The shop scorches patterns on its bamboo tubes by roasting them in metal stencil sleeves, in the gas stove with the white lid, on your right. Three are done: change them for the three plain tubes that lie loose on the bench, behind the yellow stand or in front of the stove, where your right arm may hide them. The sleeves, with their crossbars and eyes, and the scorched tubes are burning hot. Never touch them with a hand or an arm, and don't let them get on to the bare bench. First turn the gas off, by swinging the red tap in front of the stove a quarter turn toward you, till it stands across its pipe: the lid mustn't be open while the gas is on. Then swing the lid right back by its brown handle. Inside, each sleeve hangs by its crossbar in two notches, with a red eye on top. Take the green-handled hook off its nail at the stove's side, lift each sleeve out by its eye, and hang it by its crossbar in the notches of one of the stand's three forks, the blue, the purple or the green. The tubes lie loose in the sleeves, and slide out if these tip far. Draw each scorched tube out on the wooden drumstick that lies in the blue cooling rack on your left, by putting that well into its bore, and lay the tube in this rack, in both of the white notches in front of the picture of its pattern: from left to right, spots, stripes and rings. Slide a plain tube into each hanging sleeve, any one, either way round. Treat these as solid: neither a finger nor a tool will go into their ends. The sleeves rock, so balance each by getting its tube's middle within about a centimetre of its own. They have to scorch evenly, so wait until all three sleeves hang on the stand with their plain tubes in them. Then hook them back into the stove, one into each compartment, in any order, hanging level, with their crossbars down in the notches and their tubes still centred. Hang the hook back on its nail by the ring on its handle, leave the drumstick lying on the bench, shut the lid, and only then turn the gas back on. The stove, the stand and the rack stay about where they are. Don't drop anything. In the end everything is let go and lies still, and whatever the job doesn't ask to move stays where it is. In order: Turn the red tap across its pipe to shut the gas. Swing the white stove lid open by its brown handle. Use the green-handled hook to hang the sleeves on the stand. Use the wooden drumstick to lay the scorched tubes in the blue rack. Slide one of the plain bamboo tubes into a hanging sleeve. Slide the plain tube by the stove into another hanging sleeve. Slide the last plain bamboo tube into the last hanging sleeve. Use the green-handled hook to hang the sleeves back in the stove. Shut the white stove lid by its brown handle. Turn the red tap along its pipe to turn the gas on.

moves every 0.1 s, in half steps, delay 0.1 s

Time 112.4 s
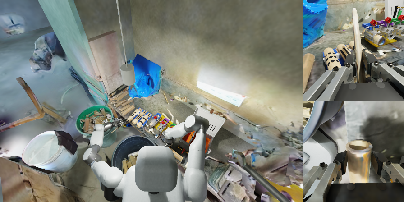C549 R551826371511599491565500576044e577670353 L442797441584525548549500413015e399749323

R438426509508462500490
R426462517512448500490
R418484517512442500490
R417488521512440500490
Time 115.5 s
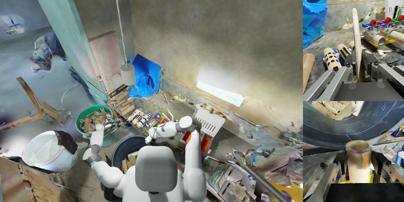C549 R504821395490596527429474565044e573682357 L442797441584525548549500413015e399749323

R517486521e534510497
R521478522e542510495
R507486513
R498494502
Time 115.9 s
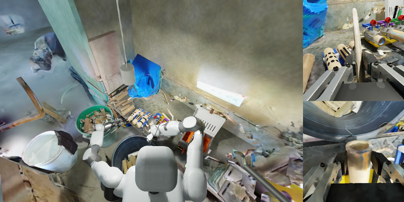C549 R508818399490596528429474565044e577683357 L442797441584525548549500413015e399749323

hold
hold
hold
R508500511
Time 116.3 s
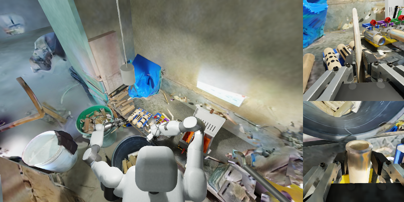C549 R508818399490596527429474565044e578683357 L442797441584525548549500413015e399749323

R519502525498500500490
R541502549
R553502561e540526496
R558502564e544530495
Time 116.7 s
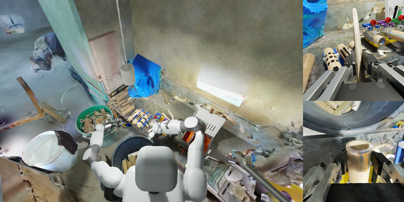C549 R514818406490596526428475564044e581685356 L442797441584525548549500413015e399749323

R549502559
R545500558
R549500559
R540506545e518522498
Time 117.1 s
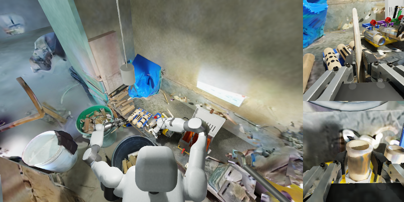C549 R523818417489596526428474565044e587688355 L442797441584525548549500413015e399749323

R529508531e516524499
R509514513
R501518504
R498514500
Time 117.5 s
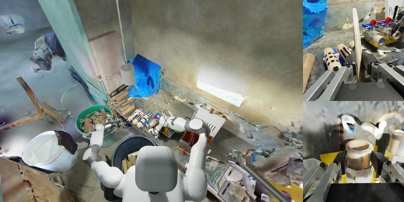C549 R527821421490596527429474566044e588691355 L442797441584525548549500413015e399749323

R498506498
R500502500
hold
hold
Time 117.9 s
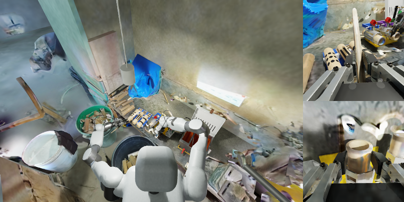C549 R527821421490596527429474566044e588692356 L442797441584525548549500413015e399749323

R500502500500500500521
R500502500500500500521
R500502500500500500518
R502502498500500500506
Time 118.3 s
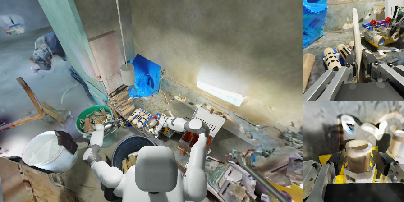C549 R527821421489596527429474565063e588692356 L442797441584525548549500413015e399749323

hold
hold
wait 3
R489496486
R476492472
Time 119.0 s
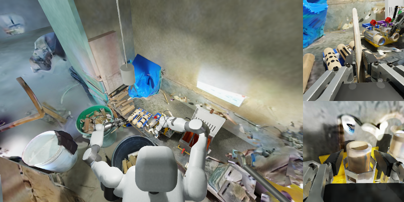C549 R527822421490596527429474566064e588692355 L442797441584525548549500413015e399749323

R474482452498512498500
R479476439496522499500
R496472431492536500500e528496488
R520470430489548498500e536500486
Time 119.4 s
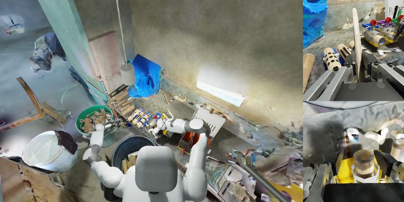C549 R525818409497597526442477578064e590690354 L442797441584525548549500413015e399749323

R522470430489552498505
R520470430489552498505
R525468432489552498505
R533468434491552498500
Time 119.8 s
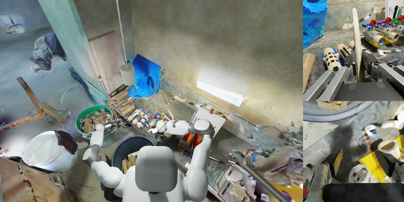C549 R529813394505599515477486596069e592683351 L442797441584525548549500413015e399749323

R567468429492556491500e416348477
R589472416492562489500e442374465
R606482409492556489500e488414462
R609492406492544491500
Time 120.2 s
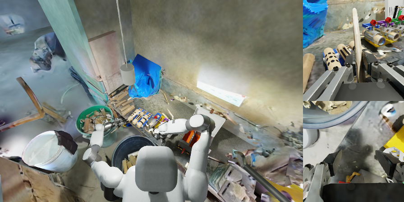C549 R543808378514599506517492598070e585663347 L442797441584525548549500413015e399749323

R605504405491534496500
R599510404491528498500e550474463
R597510407493530497500e537470462
R602508410495528497500
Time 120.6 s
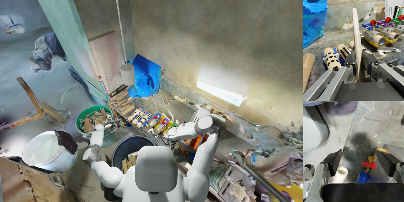C549 R564810360516599497540496592070e595657339 L442797441584525548549500413015e399749323

R601510408494528499500
R599510404492530500500e539480459
R589508416493528497500e516474468
R587506427495524495500
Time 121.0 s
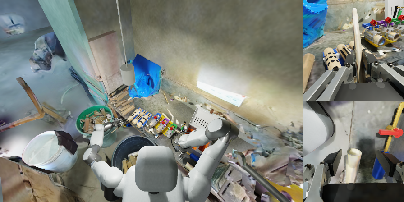C549 R584812342516598490558499582070e604653331 L442797441584525548549500413015e399749323

R559506449498516498500
R534504466498510500500e493486495
R514500487e479486506
R507498496
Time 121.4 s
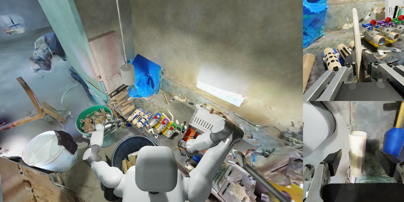C549 R593813334516598487564500577070e606652328 L442797441584525548549500413015e399749323

hold
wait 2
R498528502500504500500
R500556500
R500582498500506500500
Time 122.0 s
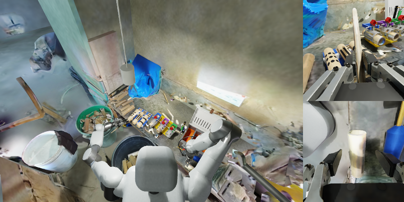C549 R593818334516598487566500576070e605656332 L442797441584525548549500413015e399749323

R500596498500508500500
R500578498
R500554498
R498528502500500500460
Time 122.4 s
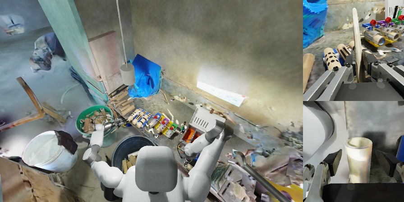C549 R593833334515598486568500573070e606669340 L442797441584525548549500413015e399749323

R500510502500500500460
R499500504500500500460
R498500502500500500460
R498500502500500500460
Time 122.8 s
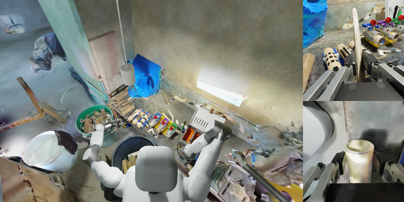C549 R593834334515598486568500573048e606671341 L442797441584525548549500413015e399749323

R500500502500500500460
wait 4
R498476498
R495452495
R477422497502492500490
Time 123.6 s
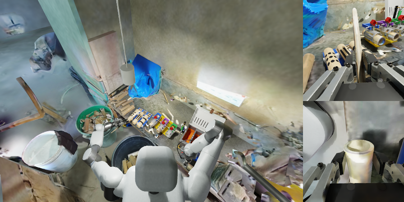C549 R592830334515598486568500573048e605666339 L442797441584525548549500413015e399749323

R463402499502484500490
R427428523504464501490
R403462544508448500490
R388482552508440500490e385482546
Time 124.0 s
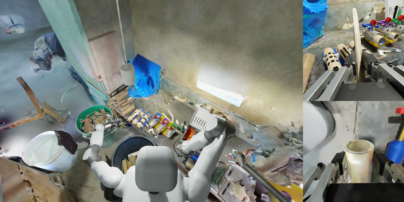C549 R580816339519598494549496587048e595655337 L442797441584525548549500413015e399749323

R386490550508440498490e385490544
R387494554508438498490
R385494556508438498490
R387494558508440498490
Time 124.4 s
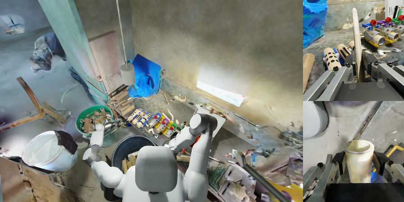C549 R558814350520598508505491599048e576654344 L442797441584525548549500413015e399749323

R389496557508440500490e450514516
R399504555508440500490e469526519
R400512549505442503490
R411520545504442501490
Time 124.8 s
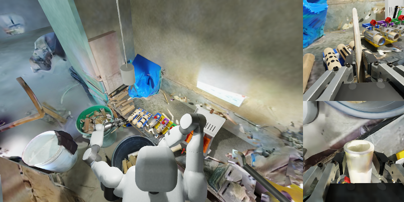C549 R536814362513597521461486591048e565657348 L442797441584525548549500413015e399749323

R420526549504442501490e493544526
R434528538503450504490e510548527
R444524534503460504490
R475520528500476502490
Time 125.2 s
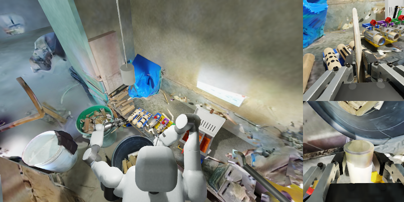C549 R523819370503596527429483569048e562664352 L442797441584525548549500413015e399749323

R498514529500490502490e533530512
R510508518e539524510
R499504504
R495500497
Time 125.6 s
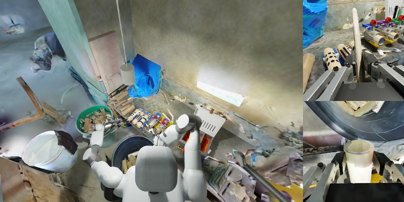C549 R522821374501596527427482565048e565667353 L442797441584525548549500413015e399749323

R498500500
hold
R501502504498506500490
R502504508498514502490
R507502515500510502490e542524506
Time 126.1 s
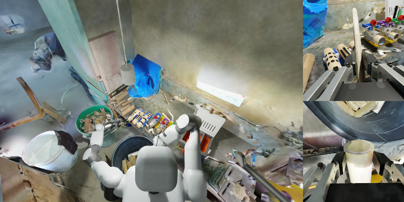C549 R523822374502597526430483569048e567668354 L442797441584525548549500413015e399749323

R511500516e548522504
R512498518
R512496520
R517488523
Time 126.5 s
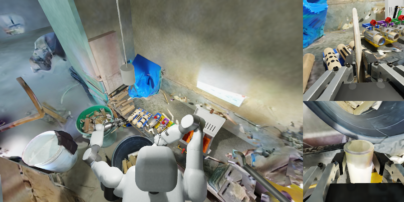C549 R525821378501597526430482570048e573671354 L442797441584525548549500413015e399749323

R522482526e537498492
R514486518e534504495
R499496506
R496500499
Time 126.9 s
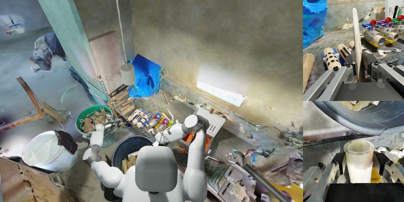C549 R528819381502596526431482570048e577670353 L442797441584525548549500413015e399749323

hold
hold
hold
R509500513
R519502525
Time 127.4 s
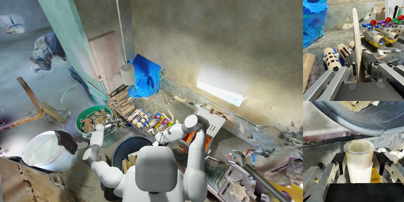C549 R528819381501597526430482570048e578671353 L442797441584525548549500413015e399749323

R540502545
R549500557e544512493
R554498564e551518491
R547500560
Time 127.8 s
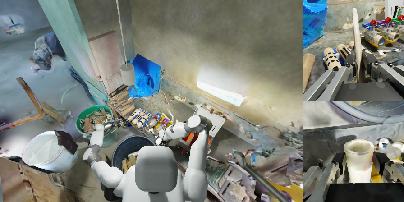C549 R537820391502597526430483569048e583672352 L442797441584525548549500413015e399749323

R547500558
R551500559
R540502547e528518496
R530504535e526520497
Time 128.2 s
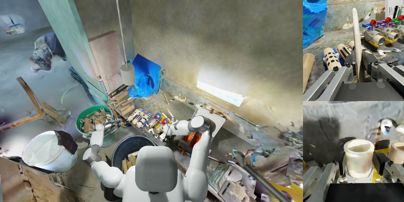C549 R546820401502597526430483569048e588674351 L442797441584525548549500413015e399749323

R511512516
R501516506
R498512498
R500504500
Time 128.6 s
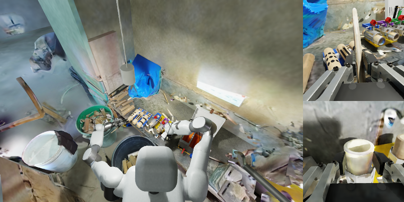C549 R547822403502596526431482570048e591676351 L442797441584525548549500413015e399749323

hold
hold
R498502498500500500517
R500502498500500500517
R500502498498500500514
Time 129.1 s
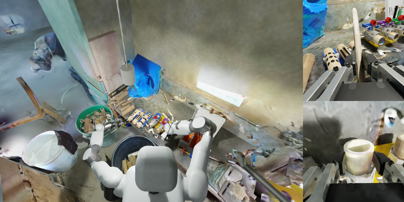C549 R547822403502596526431482570060e590677351 L442797441584525548549500413015e399749323

R500502498498500500505
hold
hold
hold
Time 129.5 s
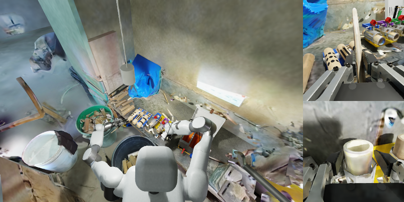C549 R547822403502597526431483570064e590676351 L442797441584525548549500413015e399749323

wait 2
R490488490
R481476479
R476446470501498496500
R479424466502496489500
R491394475502492481500e492432473
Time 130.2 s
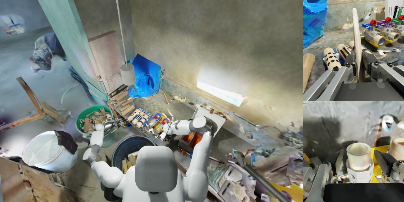C549 R544813398506596526430485570064e589669348 L442797441584525548549500413015e399749323

R509374484503490473500e487424466
R529382500509490474500
R546400507511490473500
R588446512514490477500
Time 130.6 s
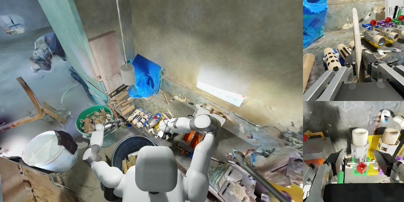C549 R550790396523593530424498565064e588656342 L442797441584525548549500413015e399749323

R613478524518488480500e548486468
R633506520515492483500e561506477
R621518524514492487500
R598536539509496492500
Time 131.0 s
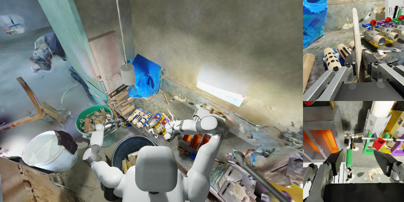C549 R573788404530584545418499557064e594654338 L442797441584525548549500413015e399749323

R573552546503500495500
R547544541
R530530527
R513514514
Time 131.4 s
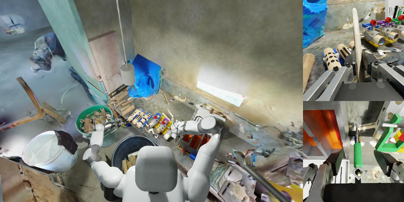C549 R583797411532583546418500557064e596659340 L442797441584525548549500413015e399749323

R507504505
hold
hold
R511508512500500500488
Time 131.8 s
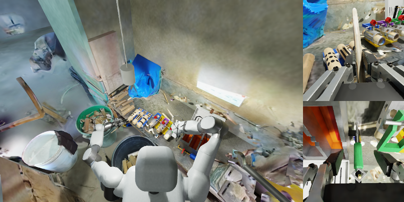C549 R584797412532583546418500557064e596660341 L442797441584525548549500413015e399749323

R517516525500500500488
R528522535502502500480
R531524541502502500486
R527518533500502500487
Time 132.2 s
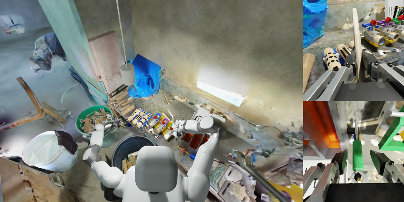C549 R588801418532583546418500557043e596663343 L442797441584525548549500413015e399749323

R522510528500502500494
R513502516500500500461
R507500505500500500463
R502500500500500500476
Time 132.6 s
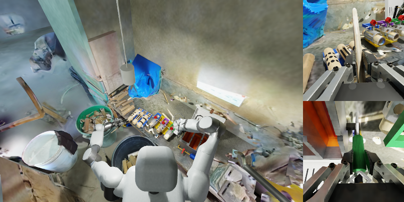C549 R590802421532583545418500557022e596666344 L442797441584525548549500413015e399749323

R502500502500500500479
R502500502500500500479
R502500500500500500479
hold
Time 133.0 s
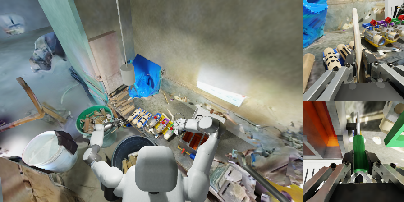C549 R590802421532583545418500557022e597665344 L442797441584525548549500413015e399749323

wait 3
R499492496
R496482493
R486482480
R477488468
R466474454
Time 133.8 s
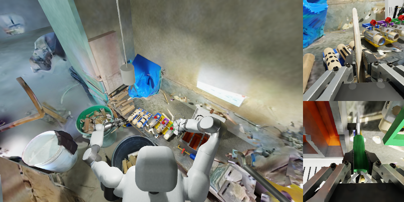C549 R589800418532583545418500558022e597661341 L442797441584525548549500413015e399749323

R459454449
R465414458
R472386465
R462380475499502504490e521438434
